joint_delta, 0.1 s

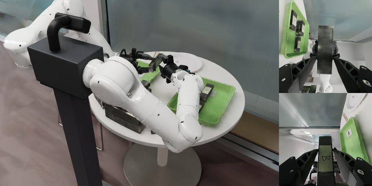R joints -74 -40 64 -93 139 39 2, 507 -106 251, 53 85 -2, -3 -1 -100, 41. L joints -15 -81 73 -88 169 16 -69, 463 -95 252, 26 -97 0, 3 0 100, 45. Camera -537 -608 922, 69 41 -60, 50 -86 -1

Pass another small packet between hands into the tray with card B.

R504506492499503497505484 L490473528500478507474517
